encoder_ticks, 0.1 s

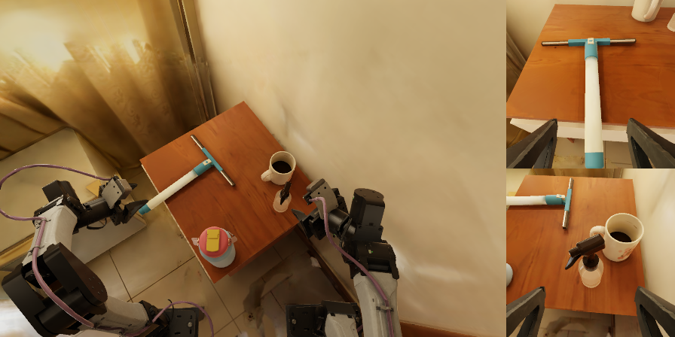R joints -8 58 46 -36 -34 -32, 284 -173 208, 62 48 -62, 62 -79 0, 73. L joints 35 104 64 -46 59 85, 347 297 121, 52 -68 -52, -79 -61 0, 57. Camera 78 -18 927, 39 -2 -92, -3 -100 2
1962,2711,2573,1635,1662,1681,73,2446,3233,2780,1522,2718,3019,57

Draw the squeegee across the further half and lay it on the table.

1962,2711,2573,1635,1662,1681,74,2453,3215,2786,1498,2673,3026,58
